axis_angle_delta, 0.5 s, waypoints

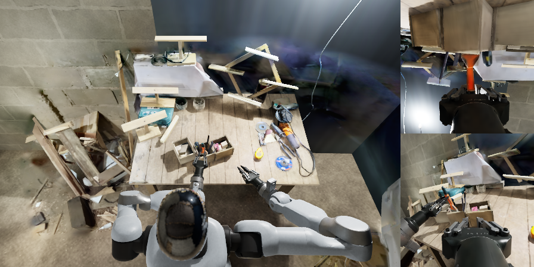R 427 -272 190, 79 52 -32, 48 -85 -21, 21. L 554 -61 183, 98 -16 14, 17 99 -3, 21. Camera -146 -48 1369, 56 0 -83, 0 -100 0

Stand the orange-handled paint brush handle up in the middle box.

right position: 0.0 0.0 0.0; rotation: 0.15 -0.59 -0.79 0.1; gripper: 2.1
left position: -0.1 0.1 -1.4; rotation: 0.20 0.86 0.46 0.8; gripper: 3.6
